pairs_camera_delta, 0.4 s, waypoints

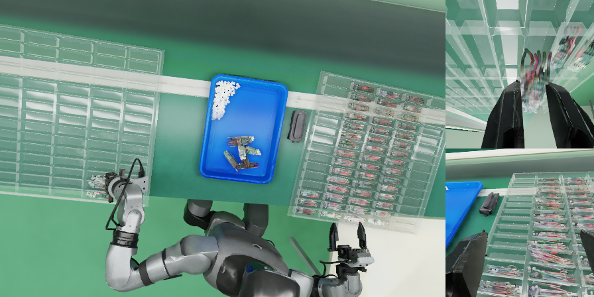R 378 235 920, 0 -100 10, 98 2 18, 80. L -344 92 912, -62 -18 77, -10 98 15, 20. Camera 991, 11 17 -98

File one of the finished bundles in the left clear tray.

R: position x=+0 y=+0 z=+0 | L: position x=-20 y=+8 z=+3 rotation rx=-3.6 ry=-4.3 rz=+1.1 grip=-20
